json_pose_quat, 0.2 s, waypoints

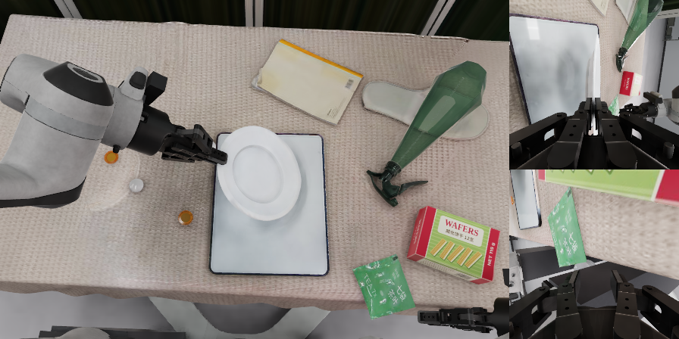R 130 -371 10, 0 77 -64, -1 -64 -77, 37. L 366 39 140, -5 -80 -59, 0 -59 80, 4. Camera 82 -50 825, 36 3 -93, 7 -100 0
{"right": {"position": [0.130, -0.371, 0.010], "rotation": [0.424, -0.905, 0.006, 0.001], "gripper": 0.037}, "left": {"position": [0.366, 0.039, 0.140], "rotation": [0.450, 0.892, -0.013, -0.022], "gripper": 0.004}}

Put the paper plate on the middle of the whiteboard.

{"left": {"position": [0.356, 0.019, 0.147], "rotation": [0.453, 0.891, -0.020, -0.010], "gripper": 0.000}}
